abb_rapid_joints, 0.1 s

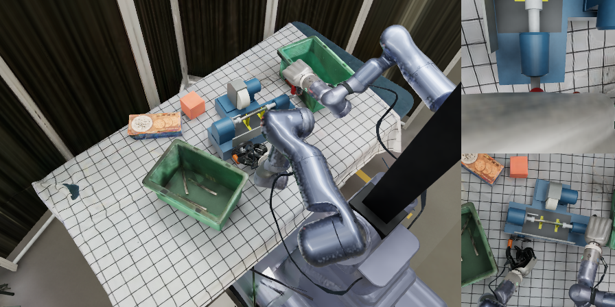R joints 75 -78 23 -101 21 87 -80, 485 -234 159, 9 -3 -100, 98 -18 9, 22, tips -12 95 116, -28 115 142, -27 72 89, -41 85 76, -54 84 63. L joints -118 -100 36 -99 21 52 97, 419 71 63, 73 53 -43, 6 -68 -73, 33, tips 2 97 116, 18 127 137, 22 85 85, 38 88 75, 62 88 84. Camera -26 490 1081, 41 -34 -85, -63 -77 0
T_ROB_R: MoveAbsJ [74.8,-78.2,23.4,-100.8,20.9,87.3,-80.0], vmax, fine, tool0;
T_ROB_R: g_MoveTo 22.5;
T_ROB_R: Set_thumb [-12.0,95.3,116.1];
T_ROB_R: Set_index [-28.3,115.5,142.2];
T_ROB_R: Set_middle [-27.2,71.7,88.6];
T_ROB_R: Set_ring [-41.1,84.5,76.3];
T_ROB_R: Set_little [-54.3,83.9,62.7];
T_ROB_L: MoveAbsJ [-117.6,-99.9,35.5,-98.9,20.5,51.7,96.9], vmax, fine, tool0;
T_ROB_L: g_MoveTo 33.4;
T_ROB_L: Set_thumb [1.6,96.7,116.1];
T_ROB_L: Set_index [18.1,126.6,136.8];
T_ROB_L: Set_middle [22.0,85.1,84.8];
T_ROB_L: Set_ring [37.6,88.2,75.0];
T_ROB_L: Set_little [62.1,88.0,84.3];

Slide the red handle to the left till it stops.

T_ROB_R: MoveAbsJ [75.0,-78.3,23.8,-100.9,20.8,86.7,-79.9], vmax, fine, tool0;
T_ROB_R: g_MoveTo 7.5;
T_ROB_R: Set_little [-54.3,83.9,62.8];
T_ROB_L: MoveAbsJ [-116.3,-99.9,36.0,-97.5,21.8,51.2,96.5], vmax, fine, tool0;
T_ROB_L: g_MoveTo 40.5;
T_ROB_L: Set_thumb [1.5,97.0,115.6];
T_ROB_L: Set_middle [21.9,85.1,84.8];
T_ROB_L: Set_ring [37.6,88.2,74.9];
T_ROB_L: Set_little [62.1,88.0,84.4];
